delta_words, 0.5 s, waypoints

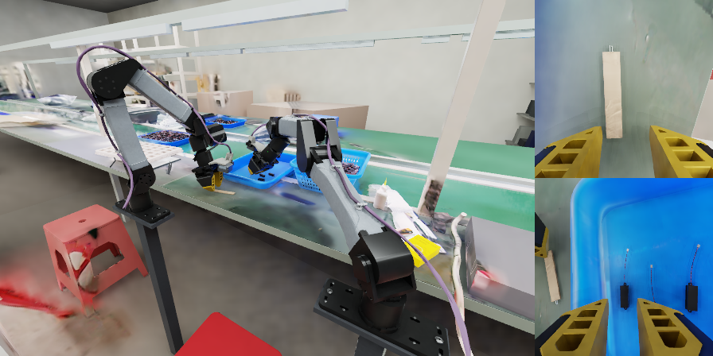R -52 344 838, -60 77 23, 58 22 79, 22. L -191 369 760, 29 95 -14, -30 -4 -95, 36. Camera 397, 0 40 91, 100 0 0

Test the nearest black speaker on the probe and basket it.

R left 5 down 30 tipnear 1 close 1 L right 6 down 16 away 7 tipaway 2 ccw 1 tipright 1 close 1
